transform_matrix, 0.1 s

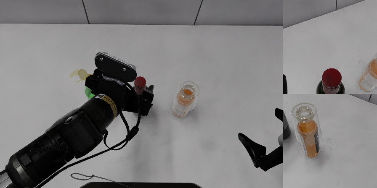R 238 -255 282, 70 45 -55, 54 -84 0, 99. L 327 37 310, 68 -35 -64, -44 -90 2, 85. Camera 92 10 858, 35 1 -94, 2 -100 0
right matrix: 0.460 0.544 0.702 0.238 0.302 -0.839 0.452 -0.255 0.835 0.004 -0.550 0.282; gripper: 0.099
left matrix: 0.583 -0.442 0.682 0.327 -0.272 -0.897 -0.349 0.037 0.765 0.018 -0.643 0.310; gripper: 0.085

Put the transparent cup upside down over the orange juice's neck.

right matrix: 0.460 0.544 0.701 0.238 0.303 -0.839 0.452 -0.255 0.834 0.004 -0.551 0.282
left matrix: 0.561 -0.464 0.685 0.317 -0.281 -0.885 -0.370 0.064 0.779 0.015 -0.627 0.319; gripper: 0.086
